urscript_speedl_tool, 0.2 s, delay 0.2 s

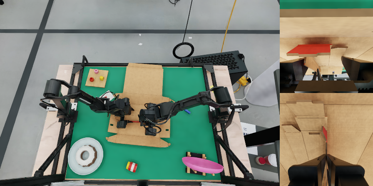R 34 979 240, -37 93 1, -8 -2 -100, 2. L -58 998 282, 70 71 -6, 9 -1 100, 73. Camera 1012, -1 91 40, 100 1 0

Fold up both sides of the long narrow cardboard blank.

speedl(in_tool([0.000, -0.009, 0.000, 0.12, 0.01, 0.01]), a=5) # right
rq_move(255) # right
speedl(in_tool([0.000, 0.015, 0.000, 0.00, 0.00, 0.00]), a=5) # left
rq_move(57) # left
